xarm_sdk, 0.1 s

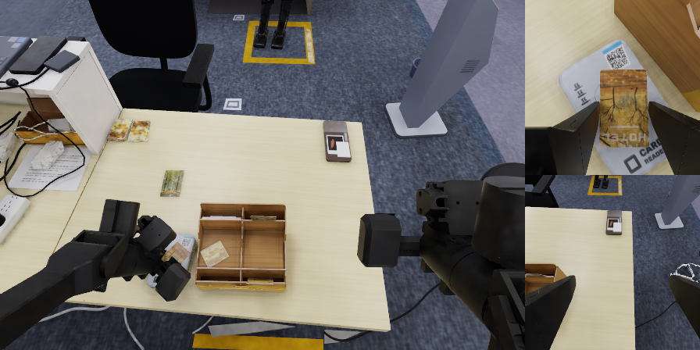R 355 -250 304, 76 -1 -65, 0 -100 1, 86. L 383 174 38, 34 -27 -90, -62 -79 0, 43. Camera 156 -41 696, 57 1 -82, 2 -100 0
right.set_servo_cartesian([354.7, -250.2, 303.8, 179.5, -49.5, 0.1])
right.set_gripper_position(847)
left.set_servo_cartesian([383.1, 173.9, 38.2, 179.9, -25.8, -37.9])
left.set_gripper_position(429)

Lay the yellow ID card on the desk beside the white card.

right.set_servo_cartesian([354.7, -250.2, 303.7, 179.6, -49.5, 0.1])
left.set_servo_cartesian([385.8, 174.6, 48.8, 179.6, -25.4, -37.8])
left.set_gripper_position(374)
